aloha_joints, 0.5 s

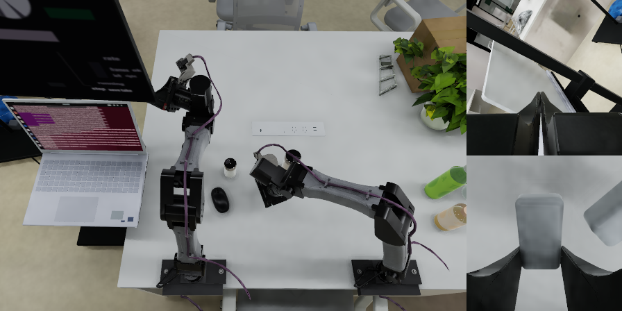R joints 60 117 93 -50 11 37, 224 56 80, 30 15 -94, 37 -93 -3, 40. L joints -5 106 83 23 -71 54, 458 442 324, 41 91 0, 54 -24 -81, 0. Camera -124 193 1064, 46 -1 -89, 0 -100 1
[-0.086, 1.854, 1.453, 0.405, -1.235, 0.943, 0.00, 1.045, 2.036, 1.622, -0.869, 0.184, 0.641, 0.46]

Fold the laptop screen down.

[0.034, 1.897, 1.490, 0.421, -1.252, 0.998, 0.00, 1.052, 2.129, 1.573, -0.749, 0.216, 0.670, 0.00]
